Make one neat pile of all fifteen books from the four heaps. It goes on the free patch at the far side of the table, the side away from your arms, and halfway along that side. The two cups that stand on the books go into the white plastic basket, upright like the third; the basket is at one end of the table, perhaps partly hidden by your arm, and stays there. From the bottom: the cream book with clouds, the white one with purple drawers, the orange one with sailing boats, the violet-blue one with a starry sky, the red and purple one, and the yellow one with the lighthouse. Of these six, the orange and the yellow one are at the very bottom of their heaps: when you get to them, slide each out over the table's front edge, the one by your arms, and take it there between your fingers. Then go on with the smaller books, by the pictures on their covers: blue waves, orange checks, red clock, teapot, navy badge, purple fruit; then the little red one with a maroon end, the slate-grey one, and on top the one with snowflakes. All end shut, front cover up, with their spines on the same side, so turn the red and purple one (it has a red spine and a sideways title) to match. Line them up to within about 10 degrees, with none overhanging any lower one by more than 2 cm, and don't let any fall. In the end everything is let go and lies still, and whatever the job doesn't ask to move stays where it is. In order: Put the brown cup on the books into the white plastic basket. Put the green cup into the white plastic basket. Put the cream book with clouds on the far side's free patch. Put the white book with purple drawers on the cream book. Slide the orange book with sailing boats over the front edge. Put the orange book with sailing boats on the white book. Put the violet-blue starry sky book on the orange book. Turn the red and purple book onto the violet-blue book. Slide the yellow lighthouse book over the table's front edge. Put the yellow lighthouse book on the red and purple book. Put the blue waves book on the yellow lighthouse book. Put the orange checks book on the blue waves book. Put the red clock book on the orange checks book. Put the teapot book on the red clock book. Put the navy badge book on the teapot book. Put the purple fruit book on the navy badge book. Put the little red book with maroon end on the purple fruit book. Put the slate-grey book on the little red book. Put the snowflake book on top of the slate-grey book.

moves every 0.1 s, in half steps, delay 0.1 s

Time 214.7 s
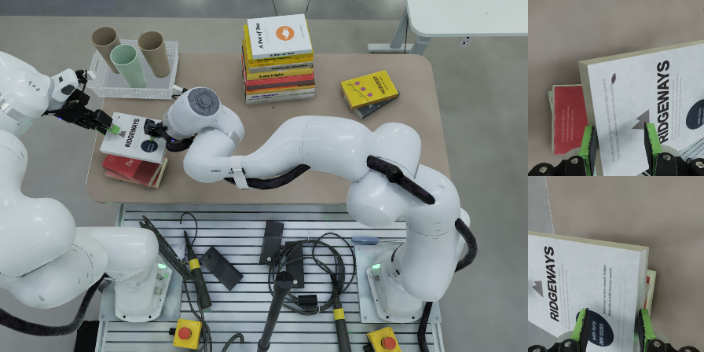C567 R429749394449584521584553489046e565675330 L394748401551586500584451478046e396659291

R545424545500494506500 L590428533497498492500
R543424545500494506500 L590428533498498493500
R543424545502492507500 L592426534498496493500
R541430544502492507500 L588432532497496492500
R536434540502494507500 L585436531497498492500
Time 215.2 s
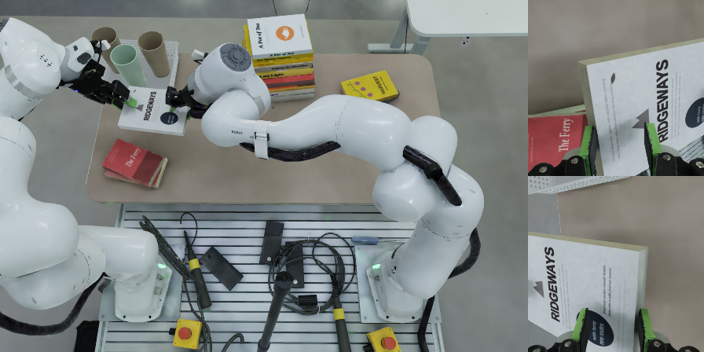C567 R446731407448583518584554494046e577668330 L411731411552585504584450482046e397659293

R527444534502494507500 L577446528497498492500
R523450530502494507500 L572452524498498493500
R523460528500494506500 L571460521498498493500
R524462531500494506500 L574464525498498493500
R529468535500494506500 L578470530498498493500
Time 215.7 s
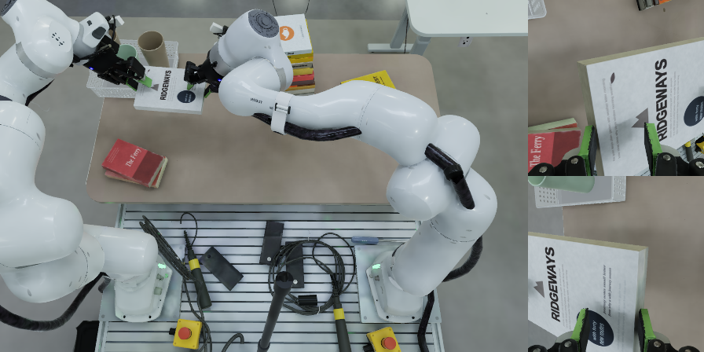C567 R459721417447583516584554498046e583665329 L423721420553585506584448484046e398658297

R527472534502494507500 L578474530498498495500
R527478534502494507500 L578480530498496495500
R528482532502494507500 L578484530498496493500
R529488535500494506500 L578490530500496494500
R529490535500494506500 L578492530500498494500
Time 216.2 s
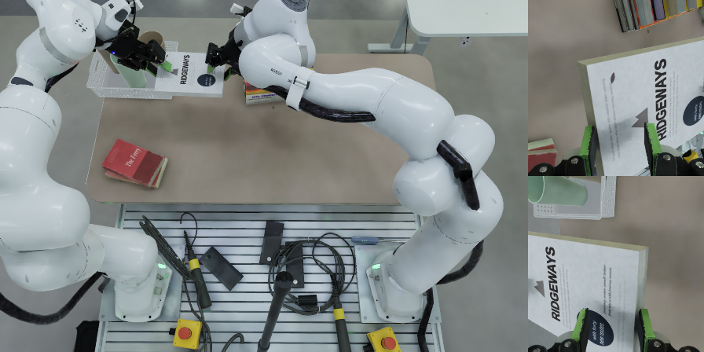C567 R472718428446583514584555502046e588664330 L437718429554584508584447488046e400657304

R529492535502494507500 L580492531500498494500
R527492534502494507500 L580492531498496493500
R528492532502494507500 L578494530498496495500
R528492532500494506500 L580492531500496496500
R527492534500494506500 L579492533500496494500
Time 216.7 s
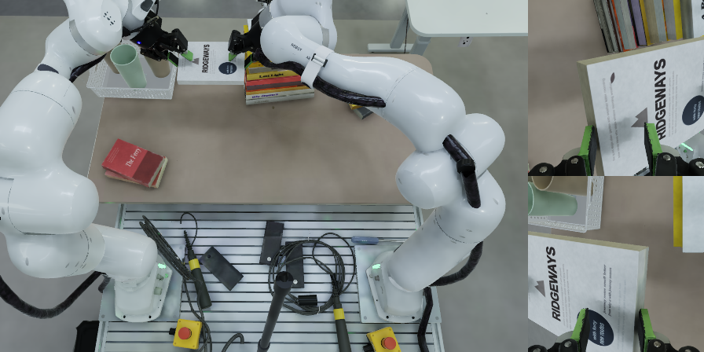C567 R485718438445582513583555505046e590664332 L449718437554584510584447491046e403657312

R527492534500494504500 L578494532500496494500
R525494535502494507500 L576494532500498494500
R525492535502494507500 L578492532500498496500
R527494536500492506500 L580492531500496496500
R525494535500492504500 L578494530500496494500
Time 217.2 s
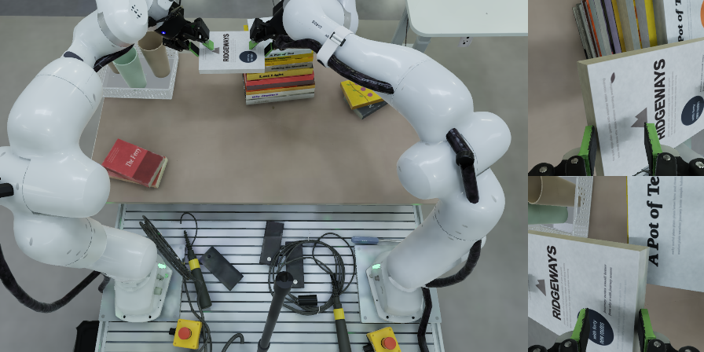C567 R501719449444582511583555510046e593665336 L465718448554583513584446494046e407658322

R523492535500494506500 L576494532500496494500
R523492535500494506500 L576492532500496494500
R527492536500494506500 L579492533500496496500
R526494538500494506500 L578494532501496496500
R524494537502492507500 L575494533501496496500
